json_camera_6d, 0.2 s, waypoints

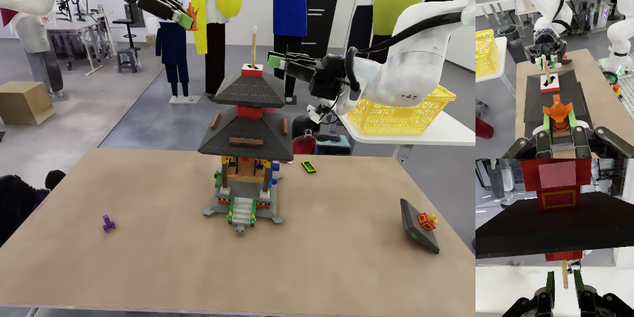R 82 -227 598, -98 -21 -3, -10 56 -82, 28. L -106 -294 558, 85 48 21, -12 58 -81, 24. Camera 577, 2 -82 -57
{"right": {"position": [0.082, -0.227, 0.598], "rotation": [-0.189, 0.797, 0.573, -0.102, 0.565, -0.819], "gripper": 0.028}, "left": {"position": [-0.106, -0.294, 0.558], "rotation": [0.508, -0.664, -0.548, -0.118, 0.576, -0.809], "gripper": 0.024}}

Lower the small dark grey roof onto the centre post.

{"right": {"position": [0.089, -0.221, 0.600], "rotation": [-0.151, 0.808, 0.570, -0.113, 0.559, -0.822], "gripper": 0.048}, "left": {"position": [-0.106, -0.294, 0.558], "rotation": [0.508, -0.665, -0.548, -0.118, 0.576, -0.809], "gripper": 0.000}}
